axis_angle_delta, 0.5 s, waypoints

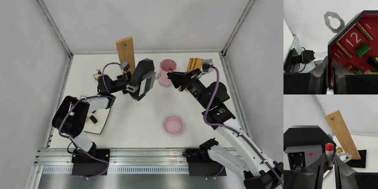R 264 -108 396, 78 60 19, 60 -63 -49, 14. L 277 10 284, 16 -97 17, -13 15 98, 5. Camera -160 2 970, 49 3 -87, 0 -100 -3

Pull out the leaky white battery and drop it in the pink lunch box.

right position: 14.1 -2.5 -6.6; rotation: -0.85 0.51 -0.15 41.0; gripper: 0.0
left position: 0.0 0.0 0.0; rotation: 0.26 -0.12 -0.96 0.1; gripper: 0.0
